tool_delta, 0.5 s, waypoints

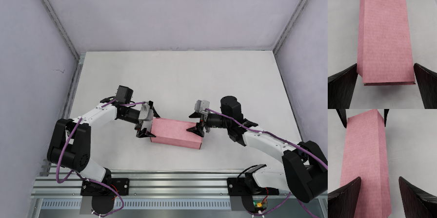R 78 827 404, -92 32 23, 22 -6 97, 58. L -66 850 404, 91 40 -14, -20 11 -97, 85. Camera 946, -3 87 50, 100 4 0

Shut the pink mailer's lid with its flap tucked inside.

R498501500499499500500 L503495501501501504500
